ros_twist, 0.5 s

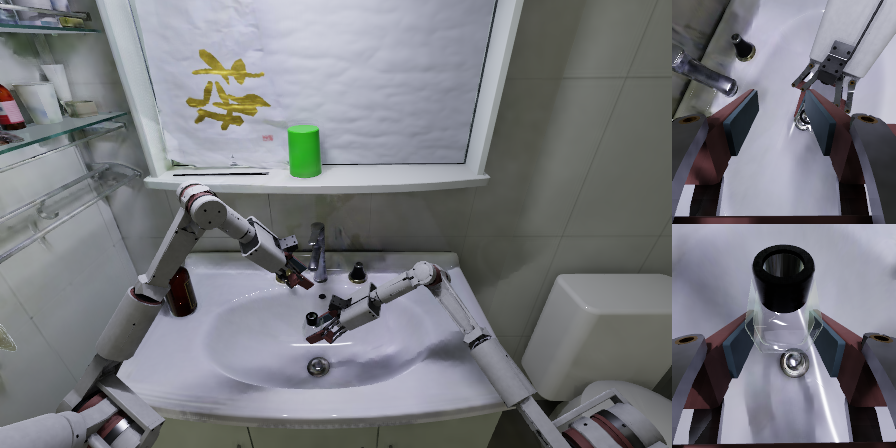R 659 65 22, 12 74 -67, 99 -17 -1, 44. L 678 83 179, 37 -47 -81, -91 -37 -20, 43. Base. Head 0 30. Camera 109 0 643, 87 2 -50, 1 -100 -1

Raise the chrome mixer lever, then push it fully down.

right_twist: {linear: {x: 0.009, y: -0.006, z: -0.061}, angular: {x: -0.03, y: 0.01, z: -0.02}}
right_gripper: {position: 0.032}
left_twist: {linear: {x: 0.032, y: 0.004, z: 0.026}, angular: {x: -0.30, y: -0.27, z: 0.57}}
left_gripper: {position: 0.044}
cmd_vel: {linear: {x: 0.000, y: 0.000}, angular: {z: 0.000}}
head: {pan: 0.00, tilt: 0.00}
